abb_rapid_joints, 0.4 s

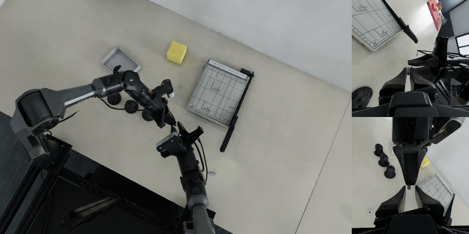R joints 34 77 -22 -19 -20 -14, 269 -92 135, 64 54 -55, 77 -50 40, 20. L joints -34 112 -76 -58 53 44, 281 -67 148, -13 -73 -67, -62 -47 63, 6. Camera 130 -156 1101, 17 8 -98, 43 -90 0
T_ROB_R: MoveAbsJ [33.9,77.4,-21.7,-19.3,-19.9,-14.3], vmax, fine, tool0;
T_ROB_R: g_MoveTo 20.5;
T_ROB_L: MoveAbsJ [-34.3,111.9,-76.2,-58.5,53.5,43.5], vmax, fine, tool0;
T_ROB_L: g_MoveTo 6.5;

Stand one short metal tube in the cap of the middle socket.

T_ROB_R: MoveAbsJ [33.3,75.4,-21.1,-23.2,-17.8,-9.6], vmax, fine, tool0;
T_ROB_R: g_MoveTo 22.0;
T_ROB_L: MoveAbsJ [-33.6,110.6,-75.8,-56.6,54.1,42.1], vmax, fine, tool0;
T_ROB_L: g_MoveTo 0.0;
